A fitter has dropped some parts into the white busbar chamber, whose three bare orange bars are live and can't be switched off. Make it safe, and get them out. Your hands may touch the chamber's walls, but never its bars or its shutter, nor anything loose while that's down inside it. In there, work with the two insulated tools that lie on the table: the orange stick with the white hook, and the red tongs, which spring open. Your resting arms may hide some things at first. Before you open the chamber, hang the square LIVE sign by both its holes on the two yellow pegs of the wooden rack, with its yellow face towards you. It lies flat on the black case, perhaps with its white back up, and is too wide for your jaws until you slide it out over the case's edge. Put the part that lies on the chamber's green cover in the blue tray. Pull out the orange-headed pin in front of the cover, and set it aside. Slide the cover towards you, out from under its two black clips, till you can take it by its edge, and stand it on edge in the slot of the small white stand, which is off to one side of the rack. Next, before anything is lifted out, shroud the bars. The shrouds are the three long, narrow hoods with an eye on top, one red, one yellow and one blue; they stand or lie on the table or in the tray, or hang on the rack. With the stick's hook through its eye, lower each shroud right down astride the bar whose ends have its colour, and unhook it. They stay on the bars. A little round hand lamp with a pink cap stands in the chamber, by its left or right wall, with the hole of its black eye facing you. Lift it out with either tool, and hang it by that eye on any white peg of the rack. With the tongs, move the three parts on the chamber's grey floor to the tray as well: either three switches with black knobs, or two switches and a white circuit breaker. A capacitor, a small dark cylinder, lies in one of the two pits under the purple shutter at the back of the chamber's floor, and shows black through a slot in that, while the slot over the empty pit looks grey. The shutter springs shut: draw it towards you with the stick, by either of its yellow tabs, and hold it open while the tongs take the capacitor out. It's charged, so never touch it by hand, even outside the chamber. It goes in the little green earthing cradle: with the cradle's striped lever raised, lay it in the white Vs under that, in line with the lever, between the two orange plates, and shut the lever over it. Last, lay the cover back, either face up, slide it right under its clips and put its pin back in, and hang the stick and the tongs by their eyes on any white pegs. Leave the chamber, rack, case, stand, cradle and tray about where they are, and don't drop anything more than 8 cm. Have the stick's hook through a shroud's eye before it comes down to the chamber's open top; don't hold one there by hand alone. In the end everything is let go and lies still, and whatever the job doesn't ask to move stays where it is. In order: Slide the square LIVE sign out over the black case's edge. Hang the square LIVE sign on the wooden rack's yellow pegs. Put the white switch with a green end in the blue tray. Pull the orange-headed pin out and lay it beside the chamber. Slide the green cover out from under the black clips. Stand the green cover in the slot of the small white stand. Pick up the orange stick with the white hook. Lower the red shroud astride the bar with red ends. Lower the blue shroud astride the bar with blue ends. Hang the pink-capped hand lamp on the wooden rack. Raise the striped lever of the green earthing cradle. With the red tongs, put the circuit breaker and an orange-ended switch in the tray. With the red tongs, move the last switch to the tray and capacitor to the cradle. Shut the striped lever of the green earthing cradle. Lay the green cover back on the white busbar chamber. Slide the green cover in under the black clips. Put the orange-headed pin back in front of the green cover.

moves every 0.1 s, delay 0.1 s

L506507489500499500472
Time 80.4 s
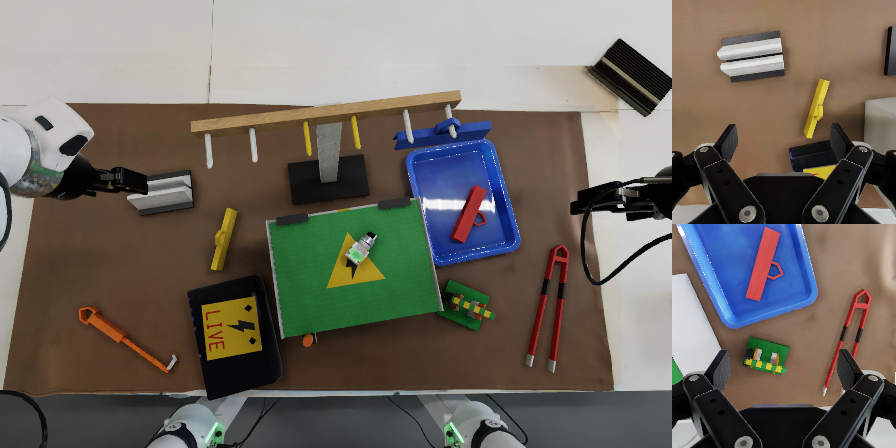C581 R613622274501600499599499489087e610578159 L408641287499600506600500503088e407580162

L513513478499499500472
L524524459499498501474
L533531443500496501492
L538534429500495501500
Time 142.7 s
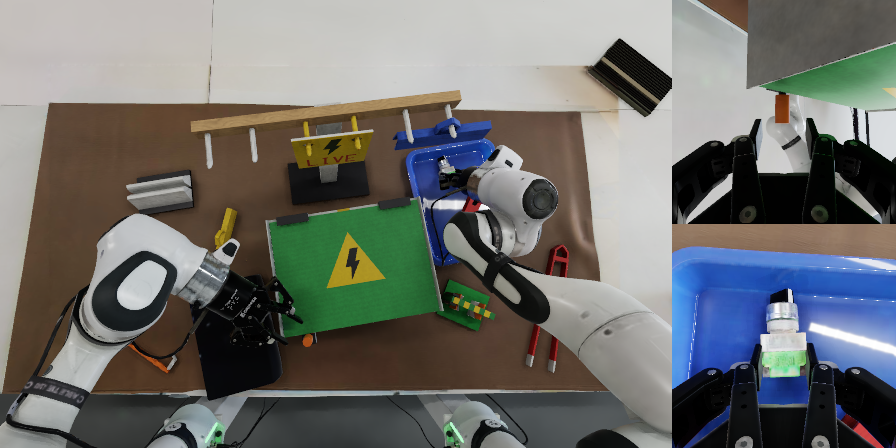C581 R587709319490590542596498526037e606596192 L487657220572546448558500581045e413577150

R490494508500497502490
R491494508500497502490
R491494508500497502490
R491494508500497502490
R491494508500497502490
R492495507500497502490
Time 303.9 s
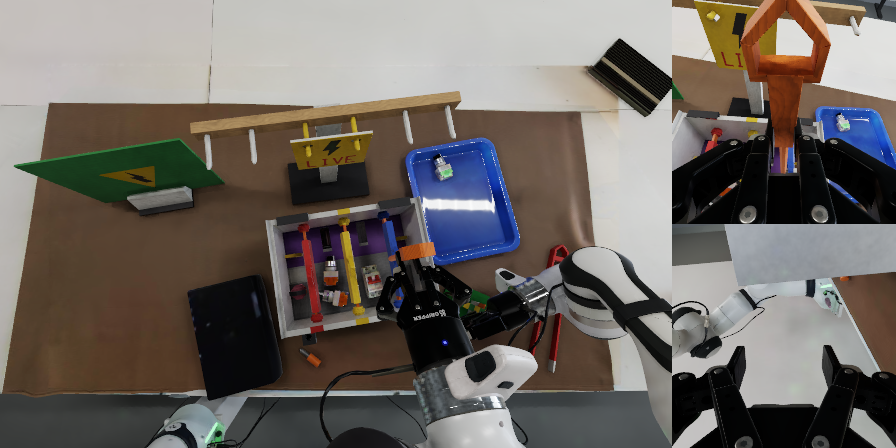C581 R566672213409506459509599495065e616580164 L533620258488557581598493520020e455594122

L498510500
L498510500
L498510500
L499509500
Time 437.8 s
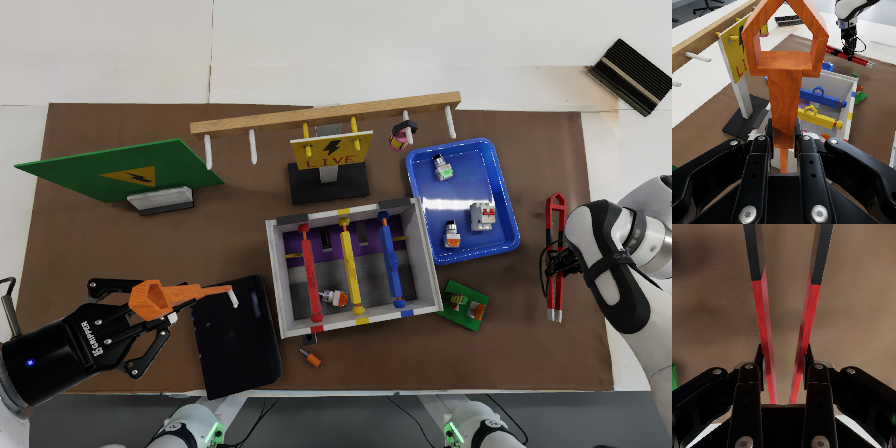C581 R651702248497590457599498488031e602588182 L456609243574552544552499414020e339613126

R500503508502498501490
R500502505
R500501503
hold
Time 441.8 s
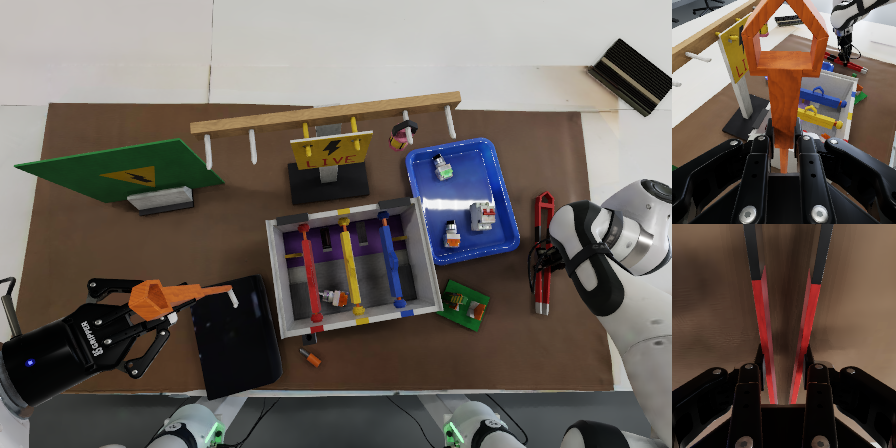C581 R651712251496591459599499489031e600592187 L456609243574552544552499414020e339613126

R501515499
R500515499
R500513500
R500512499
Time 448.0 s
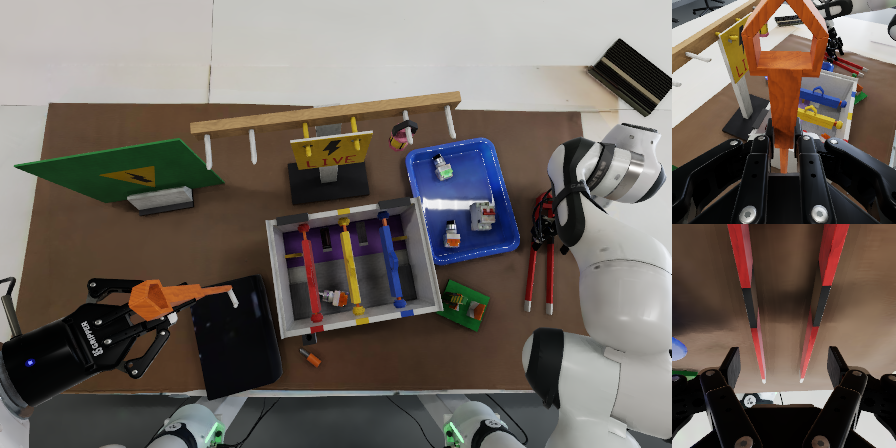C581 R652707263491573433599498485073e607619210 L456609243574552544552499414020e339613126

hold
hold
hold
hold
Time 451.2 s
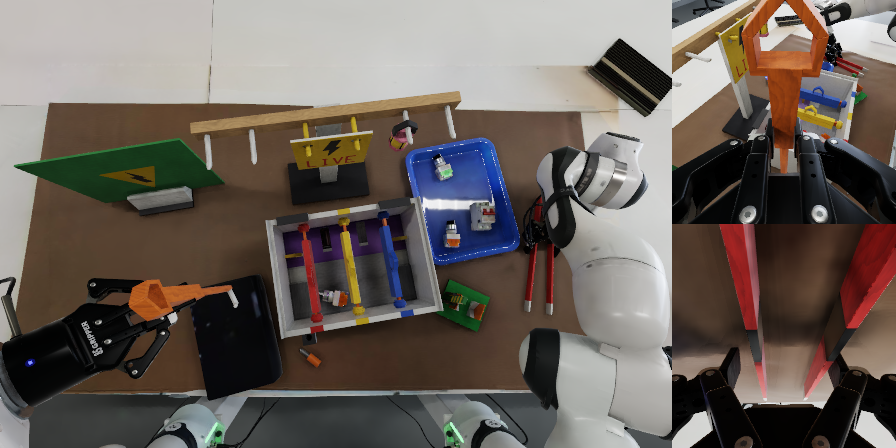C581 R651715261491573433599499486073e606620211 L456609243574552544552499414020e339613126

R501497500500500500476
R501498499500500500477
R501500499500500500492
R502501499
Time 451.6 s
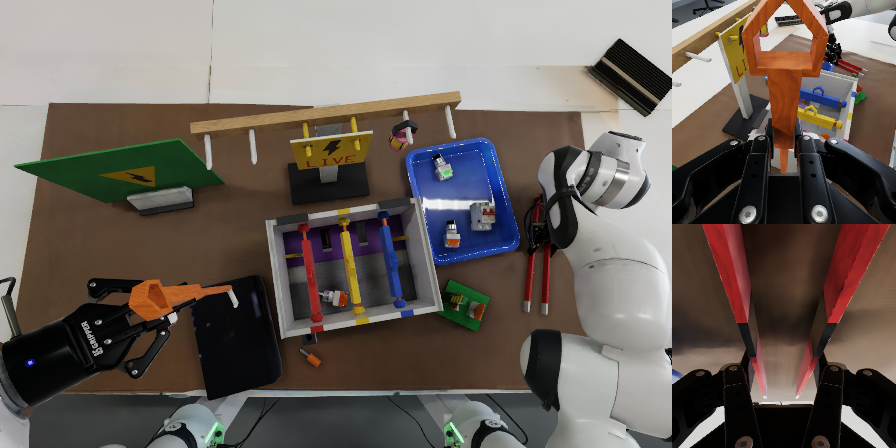C581 R651714262491574433599499486050e607619210 L456609243574552544552499414020e339613126

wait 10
R501489501
R501477501
R496461500501498501500
R491447499502497502500
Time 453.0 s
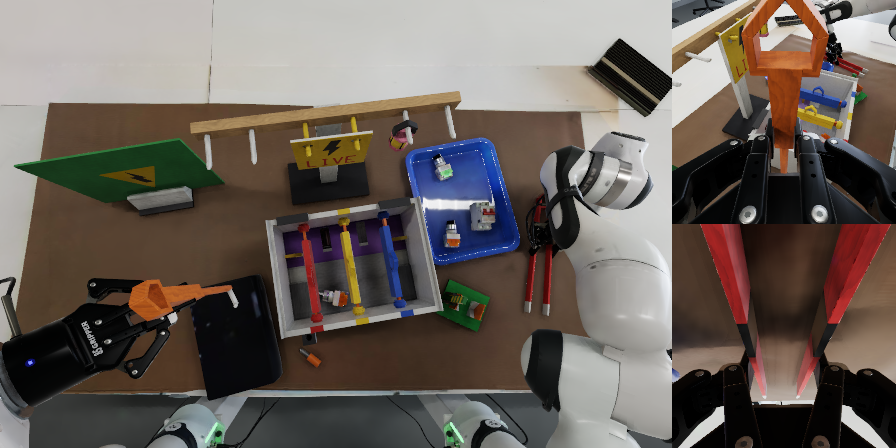C581 R651712261491574433599499486050e606618209 L456609243574552544552499414020e339613126

R476438497507492505500
R463434495511488508500
R451435489514485511500
R445437485517484513500
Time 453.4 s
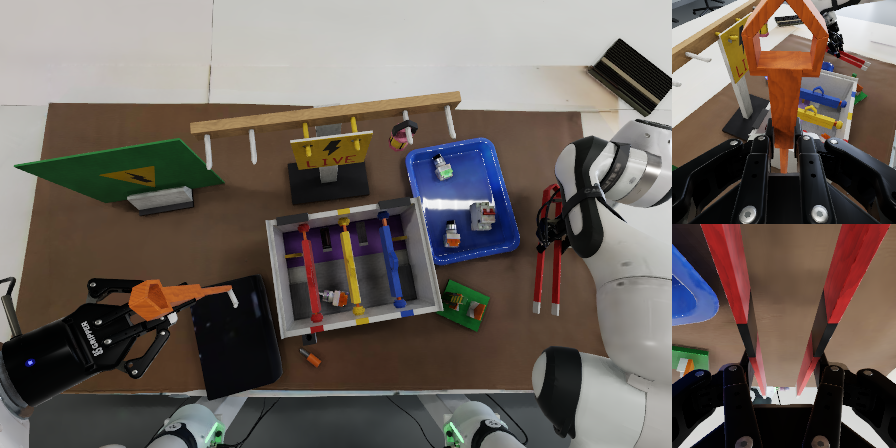C581 R644694263491579439600506494050e604606200 L456609243574552544552499414020e339613126

R443440483518483514500
R444442482518483514500
R446444482519483514500
R447445483519483514500
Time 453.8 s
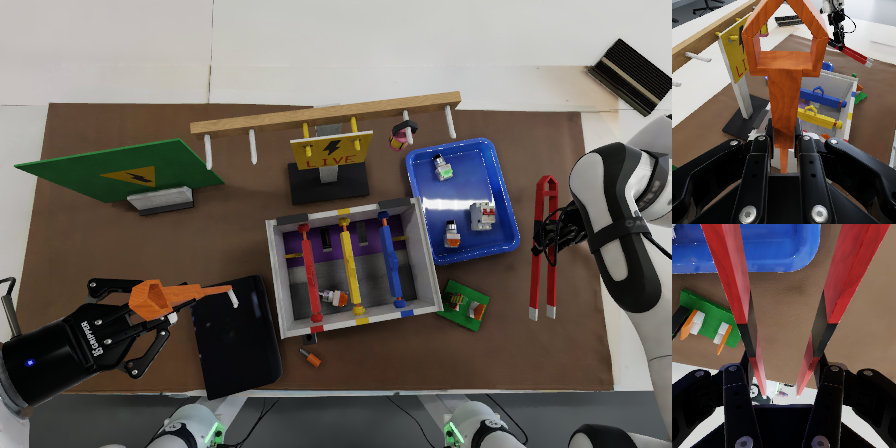C581 R629679261490586451598518510050e603591185 L456609243574552544552499414020e339613126

R447445483519483514500
R447444484519483513500
R448444485519483513500
R449444486520483513500
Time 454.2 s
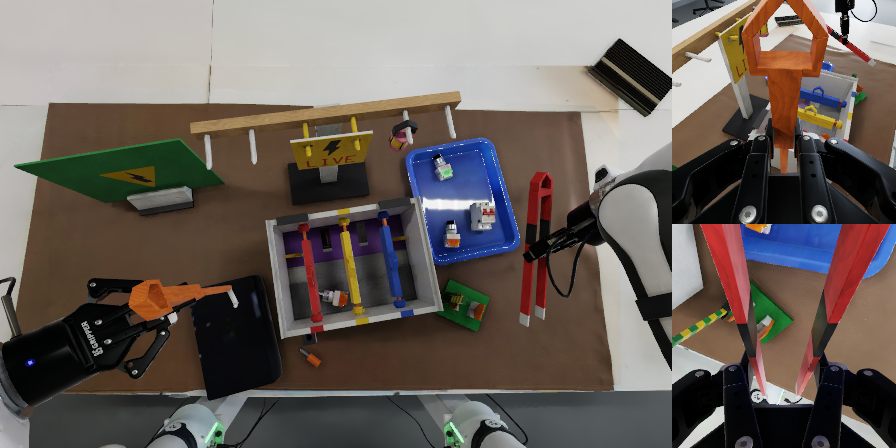C581 R612663258483592465591528530050e609580166 L456609243574552544552499414020e339613126

R450444486520483513500
R450444486520483512500
R450444487520483512500
R449444487520483513500
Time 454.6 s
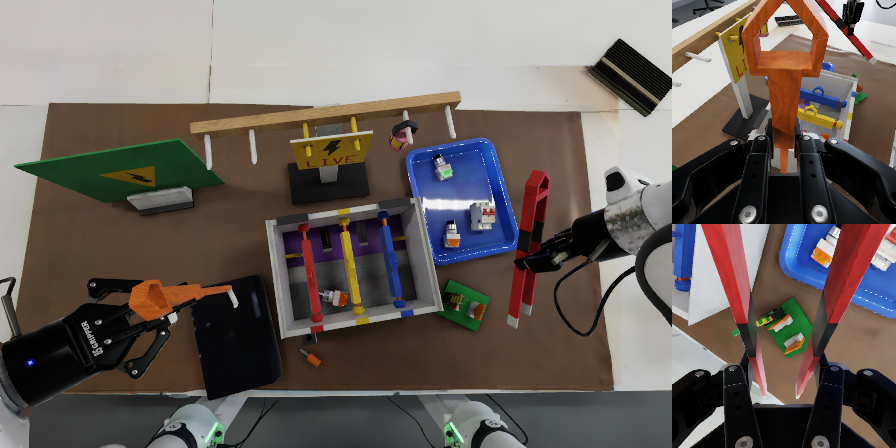C581 R596646256475595480580532550050e616577150 L456609243574552544552499414020e339613126

R448444488519483513500
R446444488519484514500
R443447488520483516500
R440450488520482517500
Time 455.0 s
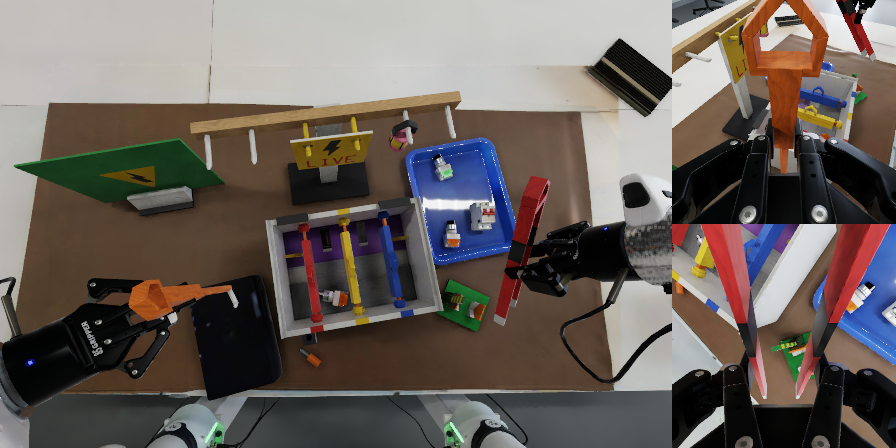C581 R579628253465593495564528571050e622576139 L456609243574552544552499414020e339613126

R439458487521482517500
R438465487521482517500
R438475486521482517500
R439482485521481517500
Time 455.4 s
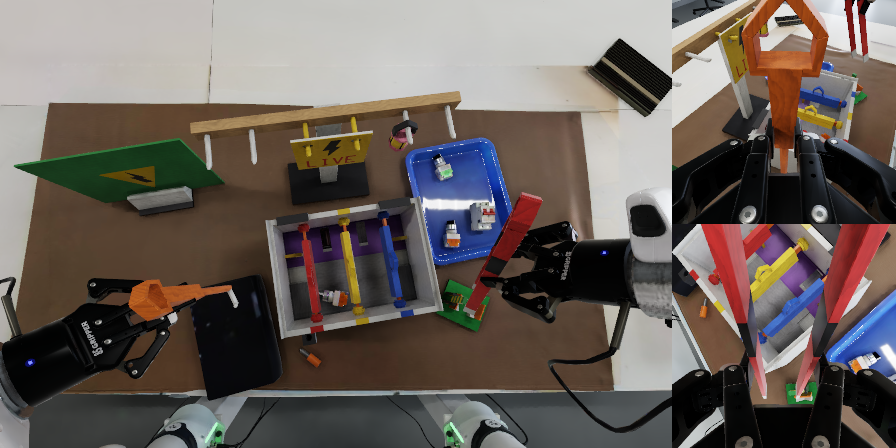C581 R562617252452588505548521585050e626577134 L456609243574552544552499414020e339613126

R445491485519483516500
R450496486517484515500
R460498487514487512500
R468497488511490511500
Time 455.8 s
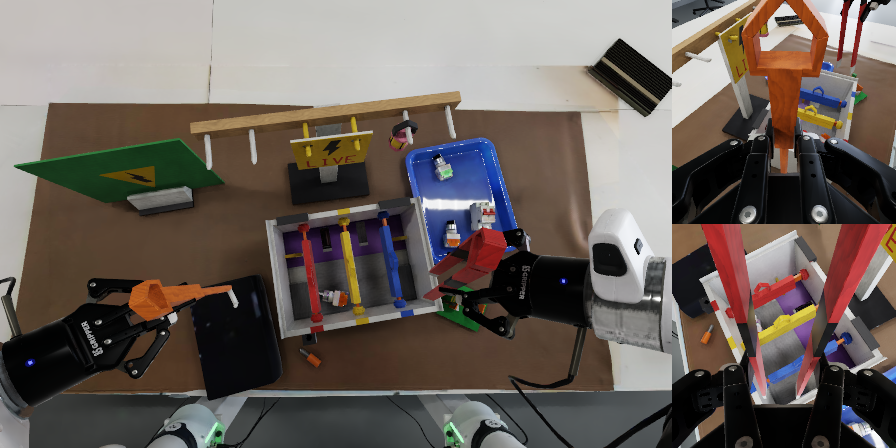C581 R543616249437577511527508596050e630578131 L456609243574552544552499414020e339613126

R477495490509492509500
R482494491507494508500
R487493492506496506500
R490492493504497506500
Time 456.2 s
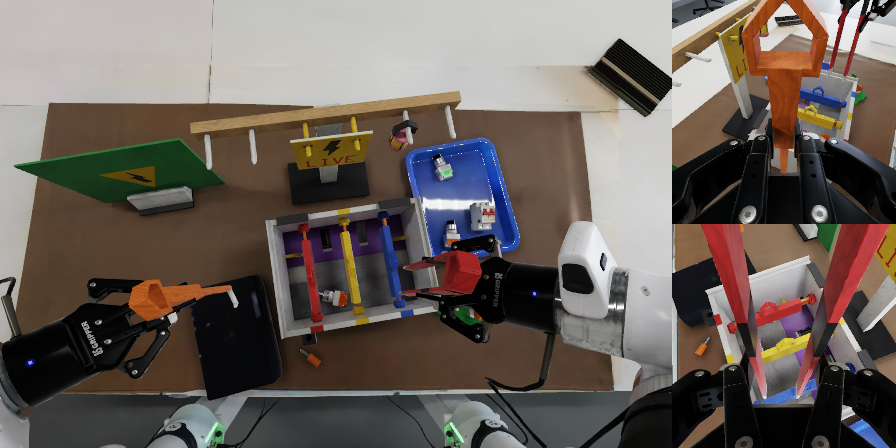C581 R537617248433573513521502598050e632579131 L456609243574552544552499414020e339613126

R493492493503498505500
R496491494502498504500
R498491495501499504500
R498491495501499504500
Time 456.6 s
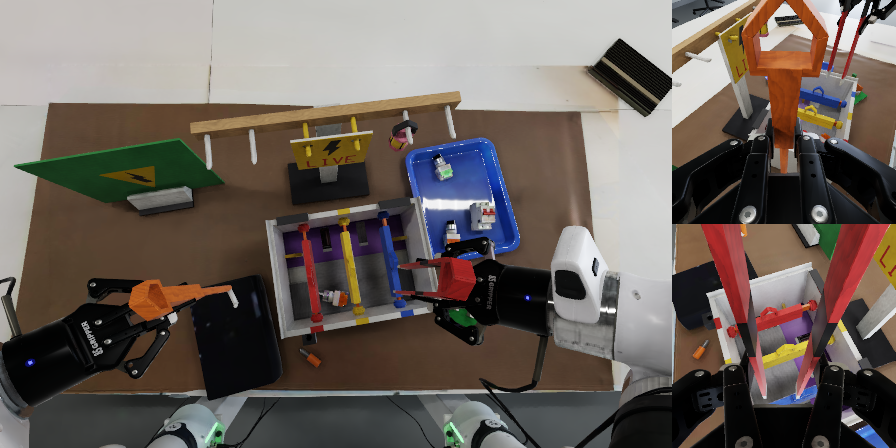C581 R536617248432572513519500598050e633579131 L456609243574552544552499414020e339613126

R498491495501499503500
R498491495501499503500
R499492496
R499495496
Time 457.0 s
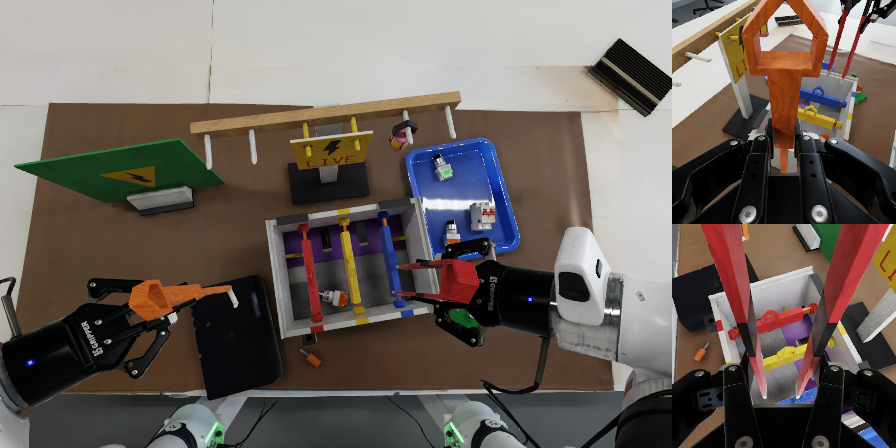C581 R535616247430571513518500598050e633579130 L456609243574552544552499414020e339613126

R500498498
hold
hold
hold
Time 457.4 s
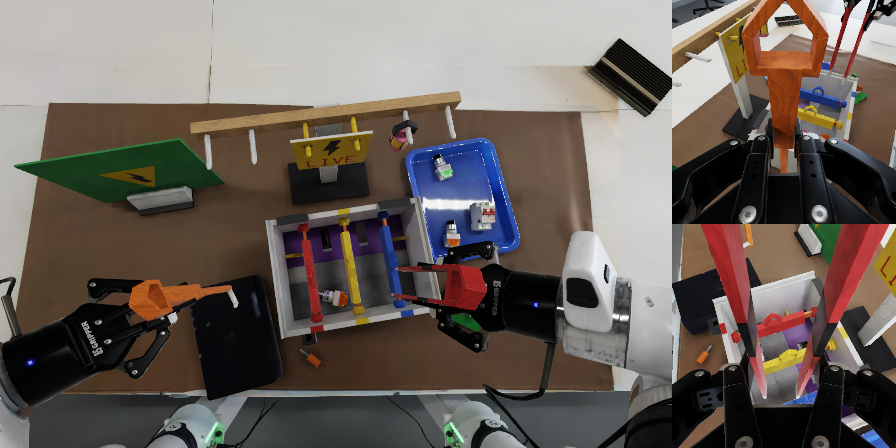C581 R535615246429570513518500598050e634579129 L456609243574552544552499414020e339613126

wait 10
R486501499
R473502496
R455504493501500500500
R444507492
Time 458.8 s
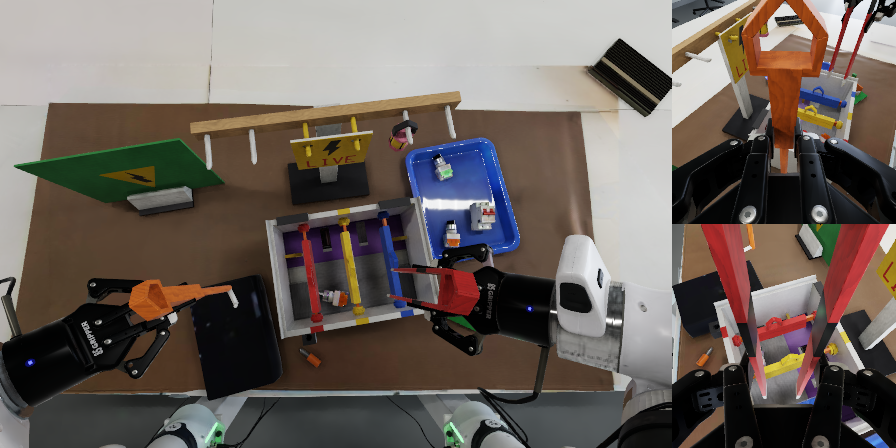C581 R532614245429569513517499599050e633579130 L456609243574552544552499414020e339613126

R437509491500502499500
R435509492
R444515494
R454521495499502500500
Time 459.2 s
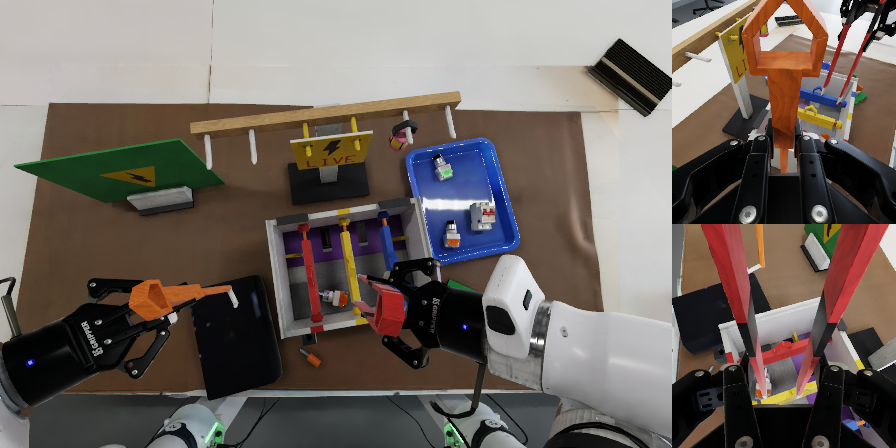C581 R512617240429569515517496598050e627577132 L456609243574552544552499414020e339613126

R471526499
R484531500
R493532499
R496532498
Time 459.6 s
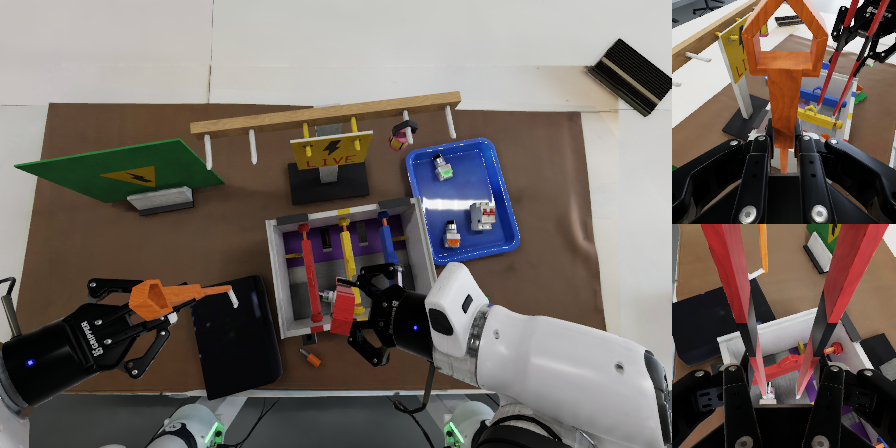C581 R506625240429569516519497598050e623577135 L456609243574552544552499414020e339613126

R497529497
R497526497
R497523497
R496522497
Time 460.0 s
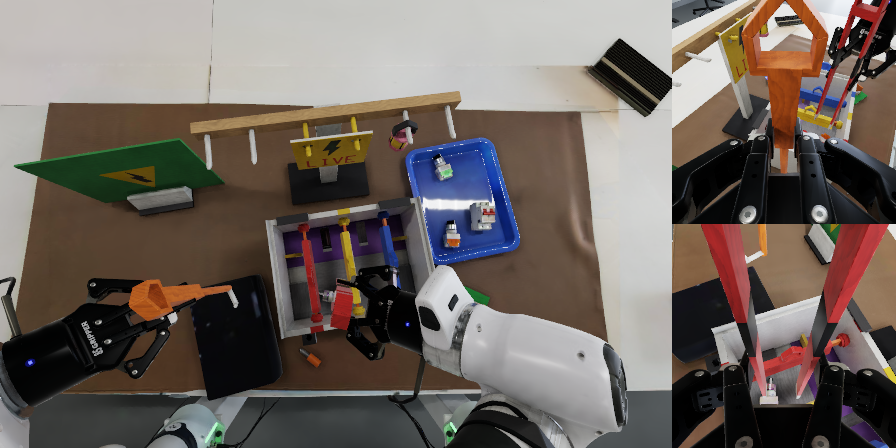C581 R506635239430569516520497598050e623576135 L456609243574552544552499414020e339613126

R496521497
R496521497
R496521497
R496520497
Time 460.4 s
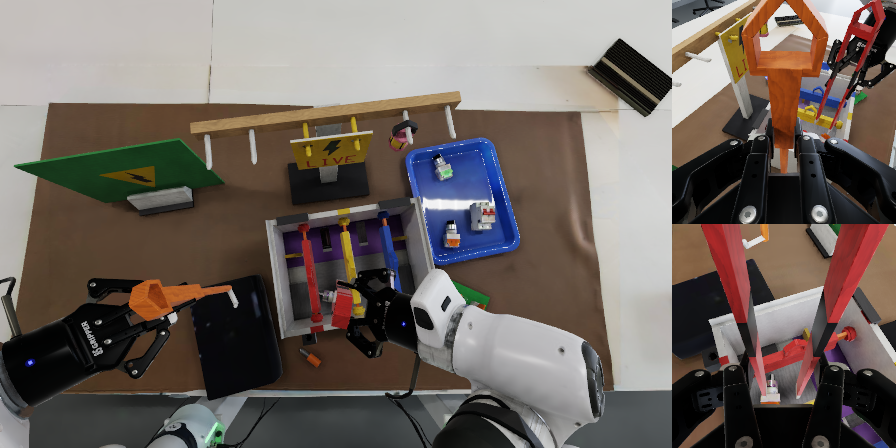C581 R506641238429569516520497598050e623576136 L456609243574552544552499414020e339613126

R496518495
R496517494
R497515493
R497514492
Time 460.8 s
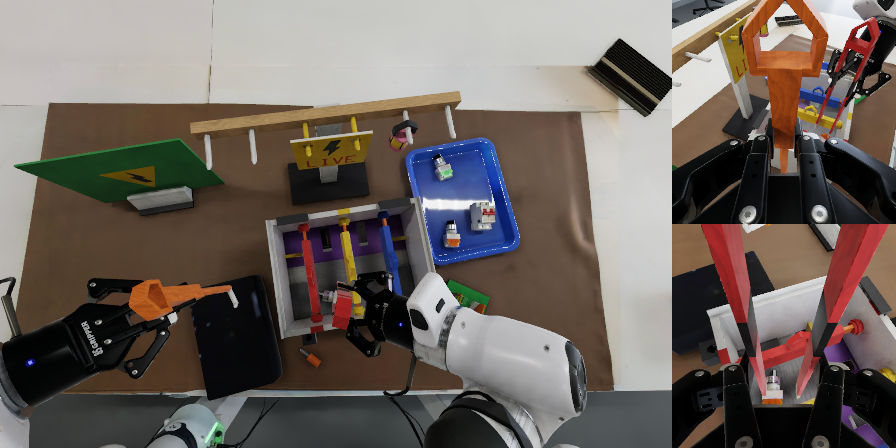C581 R507646237430569516520497598050e623576136 L456609243574552544552499414020e339613126

R497512492
R497511491
R497510492
R497509493
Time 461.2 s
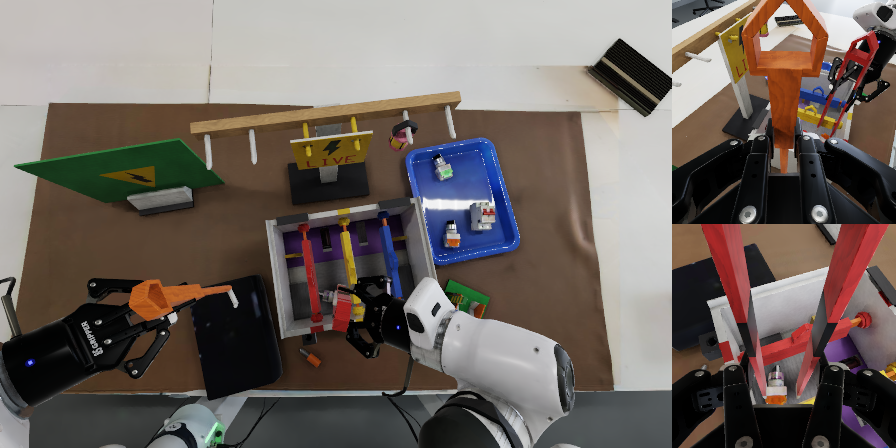C581 R507651235430569516520497598050e623576137 L456609243574552544552499414020e339613126

R497507495
R497506496
R496503497
R496501498
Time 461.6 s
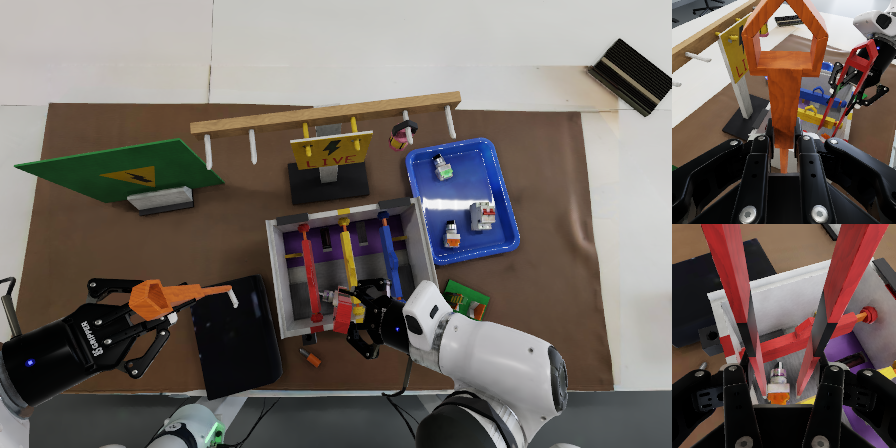C581 R508654234430569516520497598050e623576137 L456609243574552544552499414020e339613126

R495499498
R495498498
R495498498
R495498498
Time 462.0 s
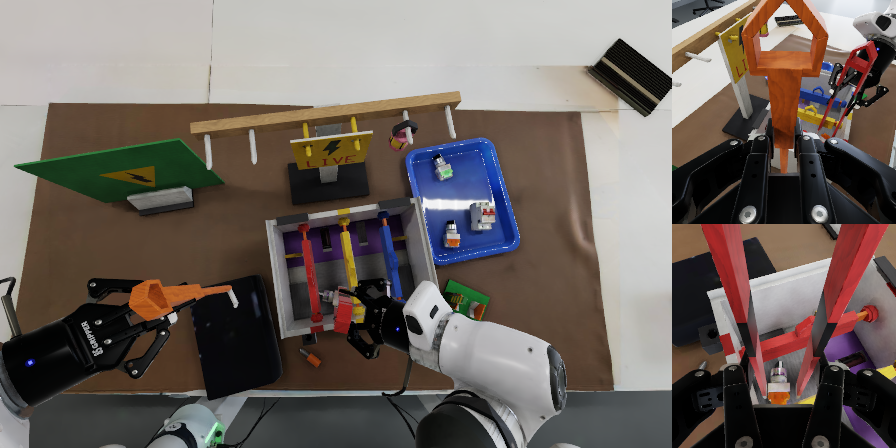C581 R508654234430569516520497598050e623576137 L456609243574552544552499414020e339613126

R495498499
R496498500
R498498501
R499498502
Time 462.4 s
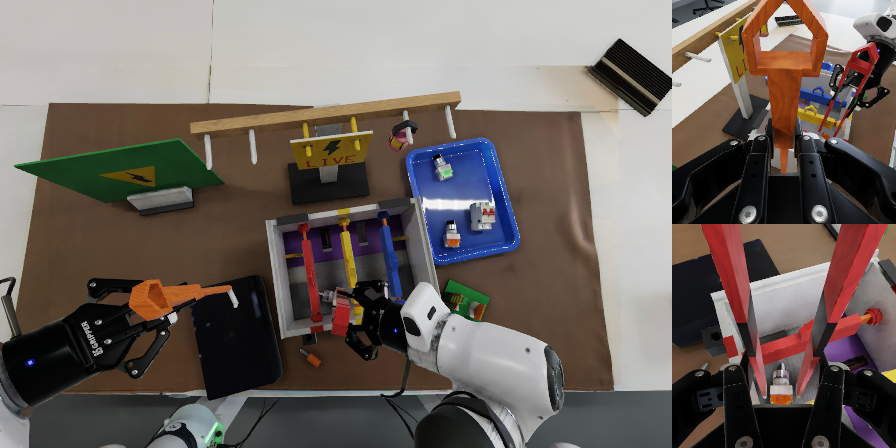C581 R507654233429569515519497598050e623576138 L456609243574552544552499414020e339613126

R499498502
R499498502
hold
hold
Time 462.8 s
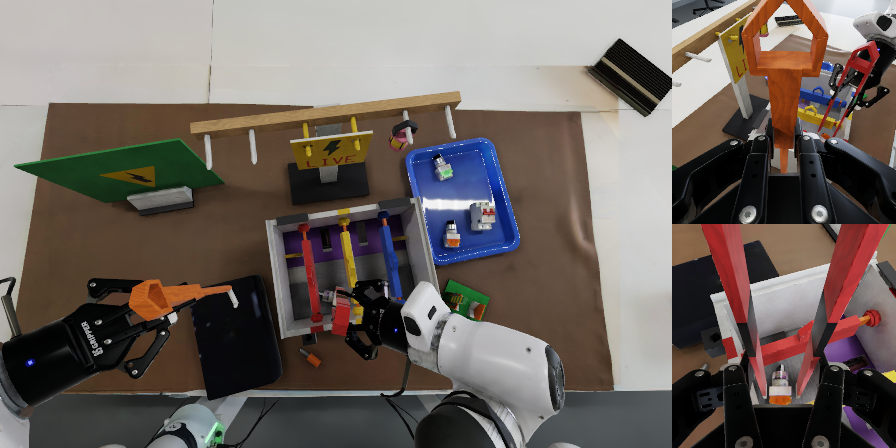C581 R506654234429569516519497598050e623576138 L456609243574552544552499414020e339613126

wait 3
R500503500
R500504500
R501506500
R501506500
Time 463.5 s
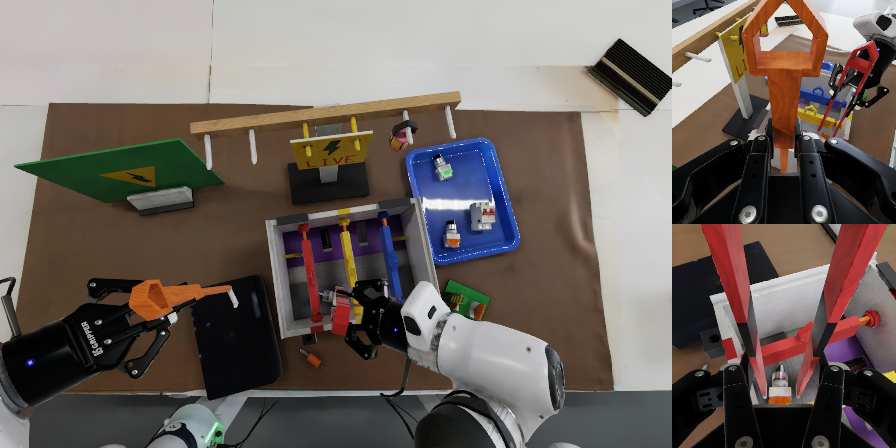C581 R506654234429569515519497598050e623576138 L456609243574552544552499414020e339613126

R501507500
R501507499
R500507499
R500507499
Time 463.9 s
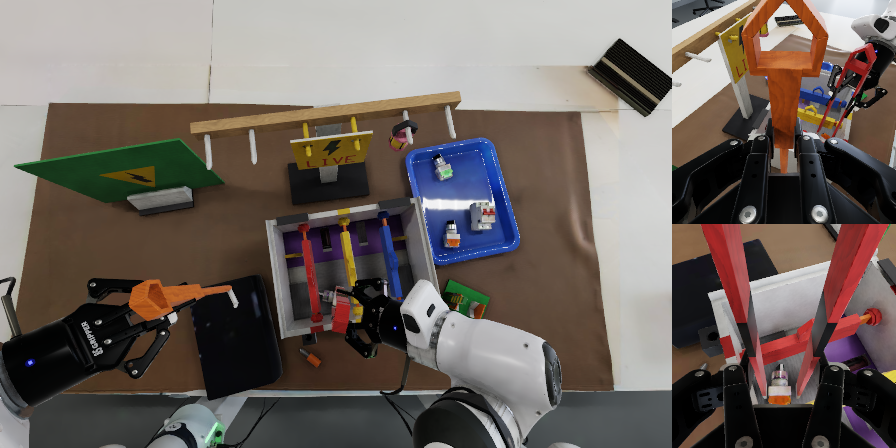C581 R506655234429569515518498598050e623576139 L456609243574552544552499414020e339613126

R501508499
R501508499
R501509499
R502510499
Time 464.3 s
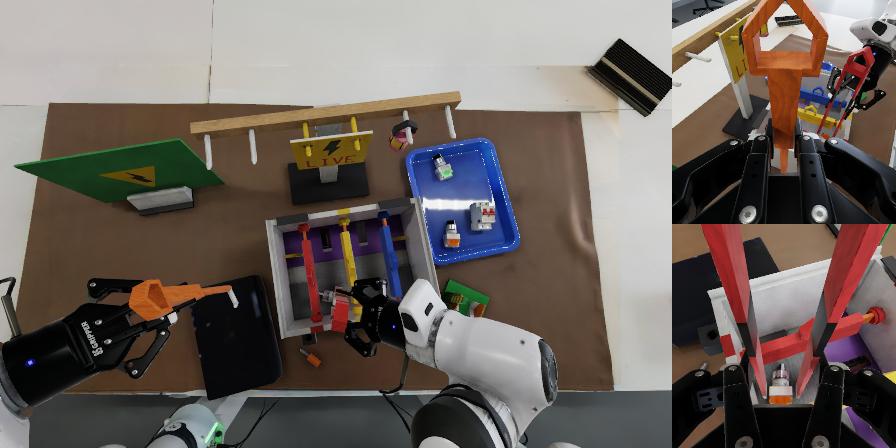C581 R506657234429569514518498598050e622576139 L456609243574552544552499414020e339613126

R502511499
R502513499
R503513499
R503513499
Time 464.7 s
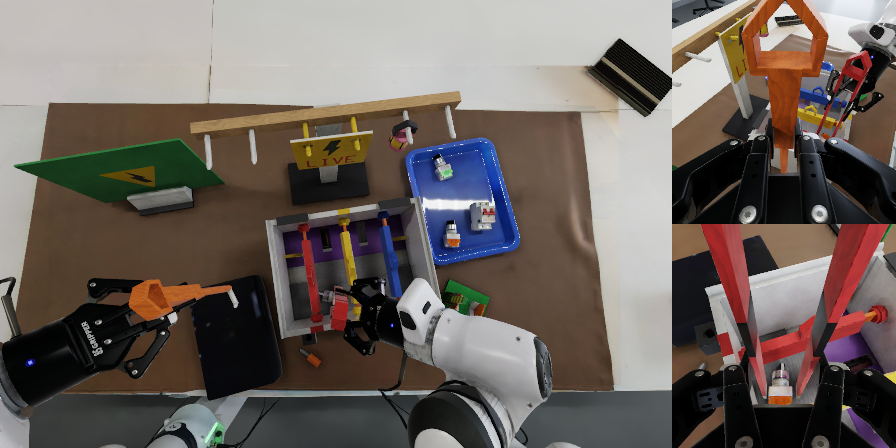C581 R506659234429569514518498598050e621576140 L456609243574552544552499414020e339613126

R503510498
R503507498
R503504498
R503503498
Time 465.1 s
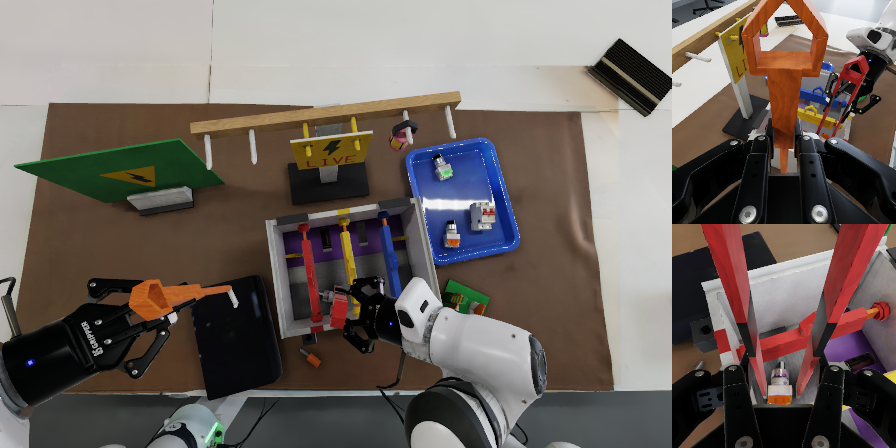C581 R506661234429569514518498598050e620576141 L456609243574552544552499414020e339613126

R503503498
R503503497
R502502497
R502500498
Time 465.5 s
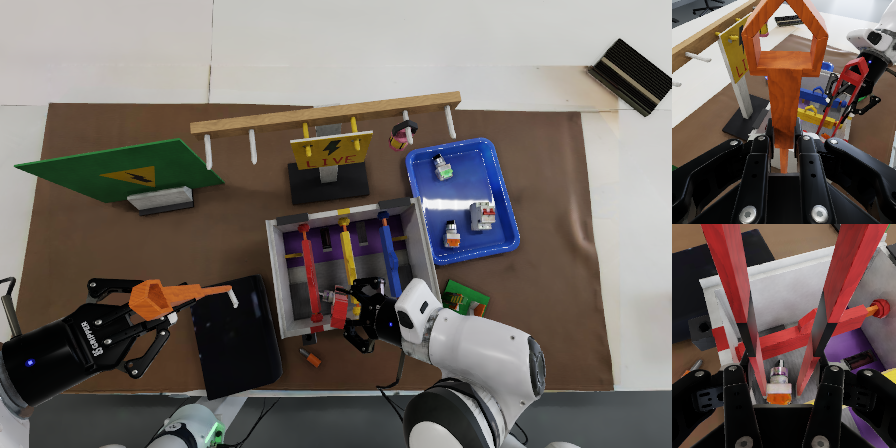C581 R506662234429569515519497598050e620576141 L456609243574552544552499414020e339613126

R501498498
R501497499
R501497499
R501497499
R501497498
R501497498
R500497498
R500497498
R501498498
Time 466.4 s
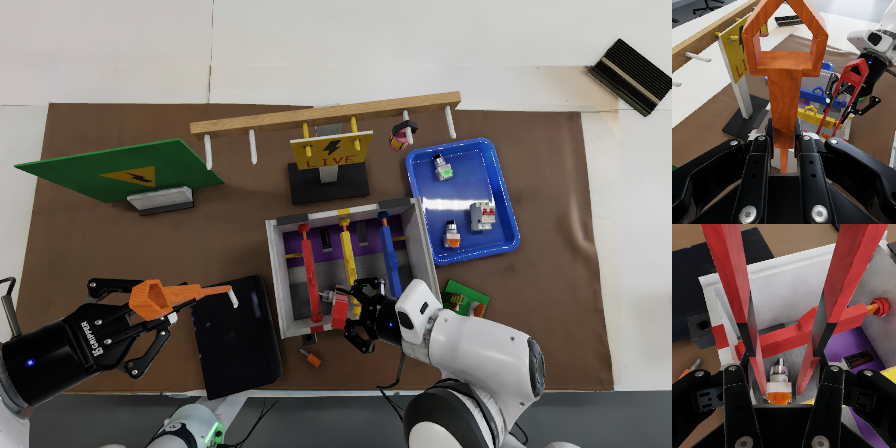C581 R506662234429569516519497598050e620576141 L456609243574552544552499414020e339613126

R501499498
hold
hold
R500501499499499500460
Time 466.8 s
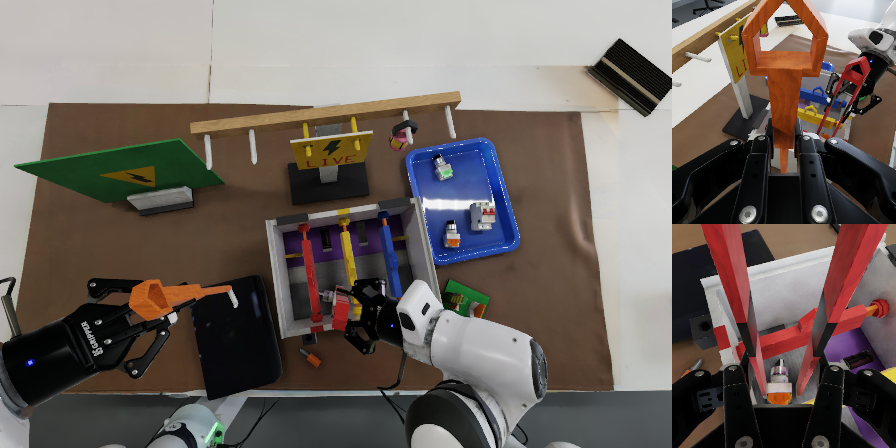C581 R507661234429569516519497598050e621576141 L456609243574552544552499414020e339613126

R500501500499500500460
R500500500499500500460
R500500500499500500460
R500500500499500500460
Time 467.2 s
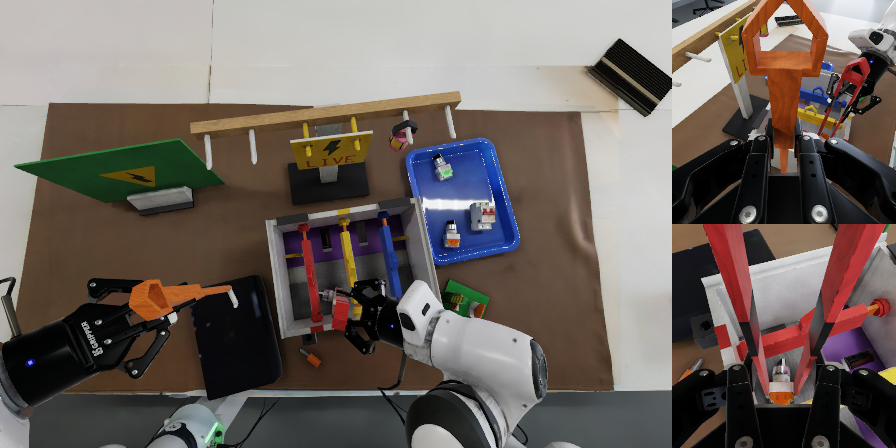C581 R507661234429569515519497598045e621576141 L456609243574552544552499414020e339613126

R500500500499500500460
hold
hold
hold
hold
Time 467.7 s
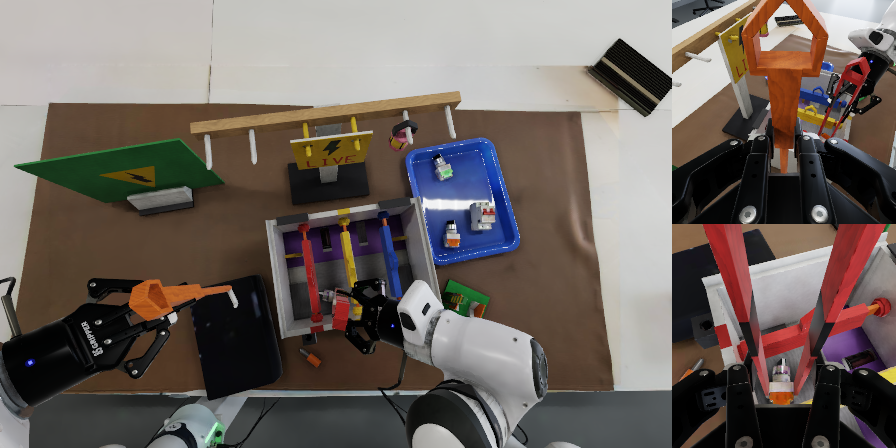C581 R507661234429569515519498598045e621576141 L456609243574552544552499414020e339613126

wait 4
R499496501
R499492501
R500491503500504500490
R500490504501508500490
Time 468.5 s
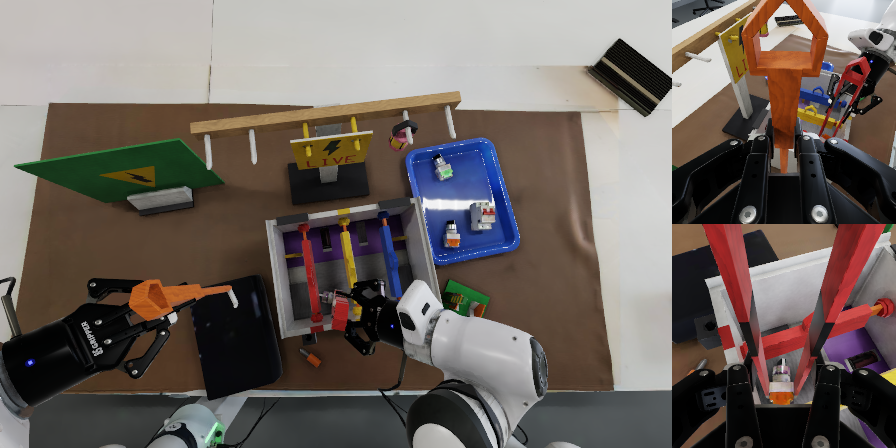C581 R506661233429569514518499598045e621576140 L456609243574552544552499414020e339613126

R500492505502514500490
R501493506502518499490
R502496504502520499490
R503498504502521498490
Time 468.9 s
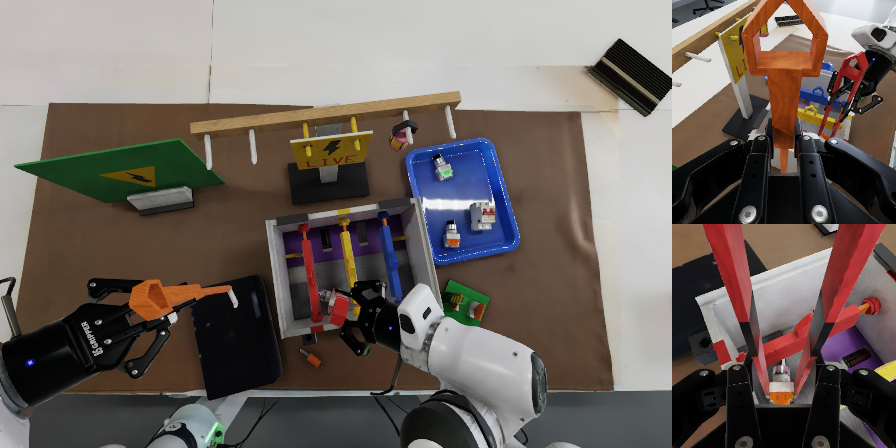C581 R505659234430568522531501595045e620576139 L456609243574552544552499414020e339613126

R504499504503521498490
R505499505503521498490
R504499506503521498490
R504499507503521499490
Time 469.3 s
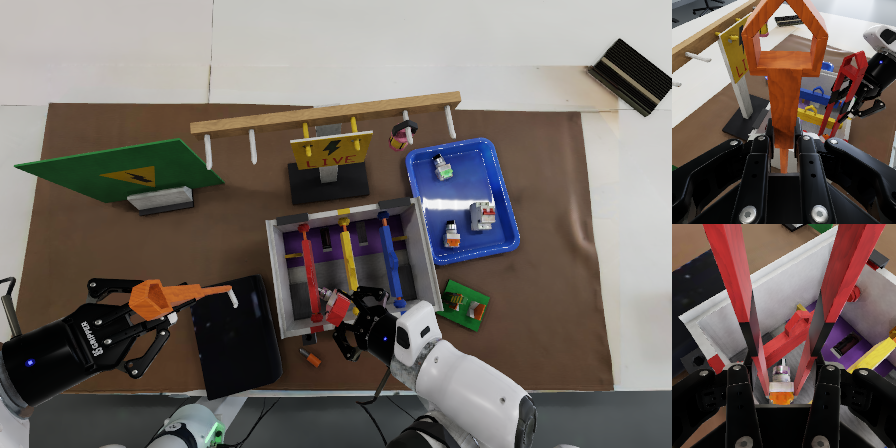C581 R505658235437569536550501587045e617576134 L456609243574552544552499414020e339613126

R503499508503521499490
R502500508503521499490
R501499508503521499490
R501498507503521499490
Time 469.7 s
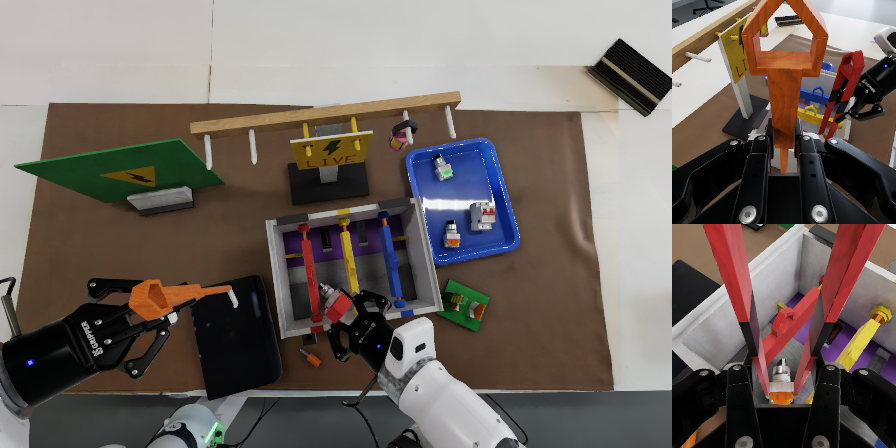C581 R505659236448570549569501572045e608577126 L456609243574552544552499414020e339613126

R502494506504521500490
R502490506504521500490
R501487505504520500490
R500486505504520499490
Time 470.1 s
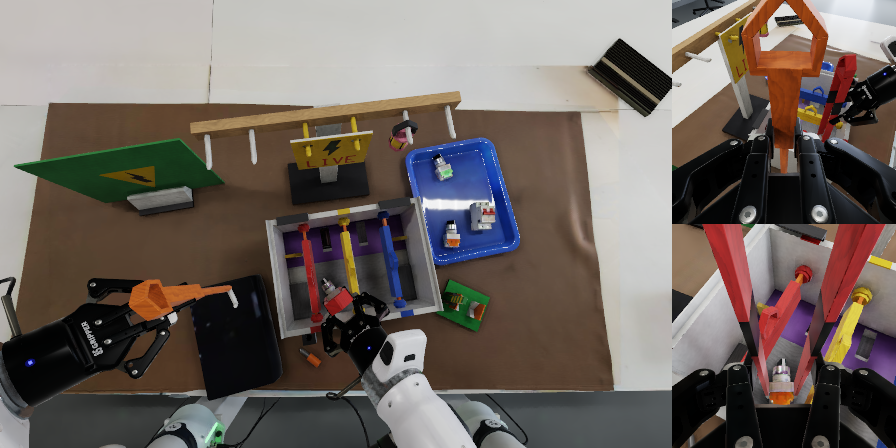C581 R506661237460571558583501556045e596580117 L456609243574552544552499414020e339613126

R499485505504520499490
R498484505505521499490
R498483505505521499490
R497482505506521498490
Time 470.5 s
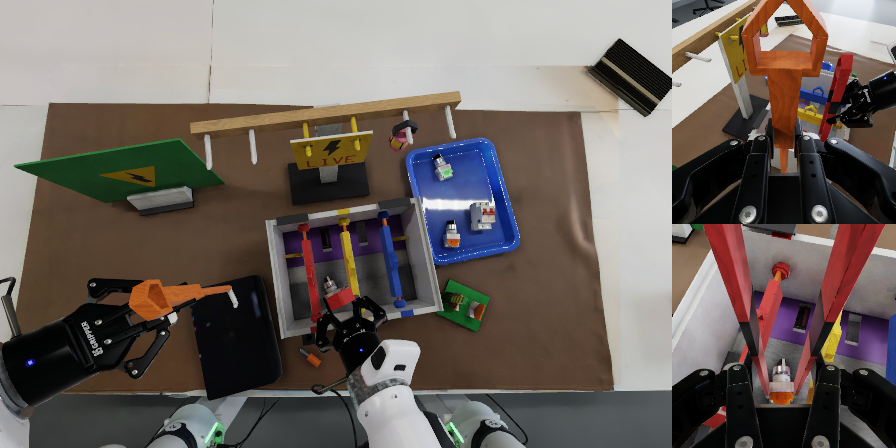C581 R506661238473572564593502537045e586586107 L456609243574552544552499414020e339613126

R497476505506517498490
R496470506507513498490
R495461505507507499490
R493455505506504500490
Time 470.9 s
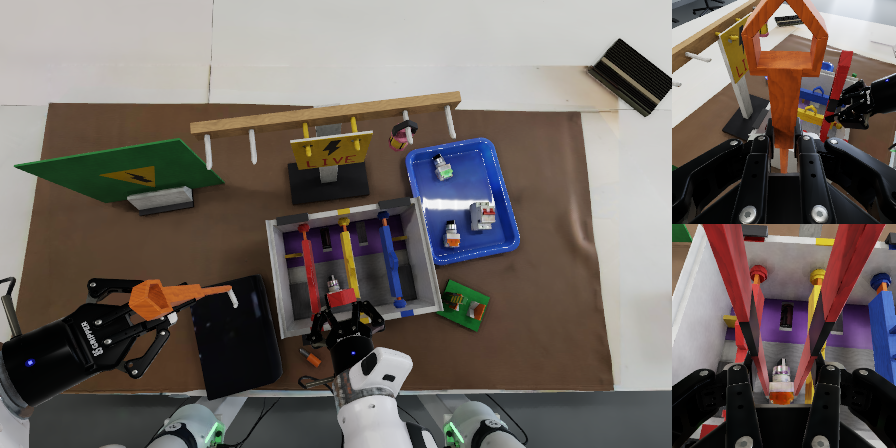C581 R507659238483572567597500524045e579592100 L456609243574552544552499414020e339613126

R492452504506501500490
R492449503505501501490
R492449502505500501490
R492449500505499500490
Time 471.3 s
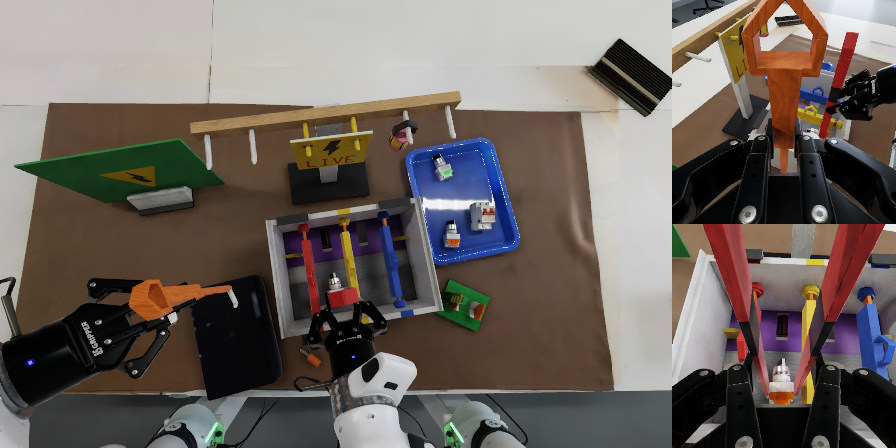C581 R508651240486572568598500521045e579593098 L456609243574552544552499414020e339613126

R492447498505499500490
R492446497506498499490
R493435497506498499490
R494425498506498499490
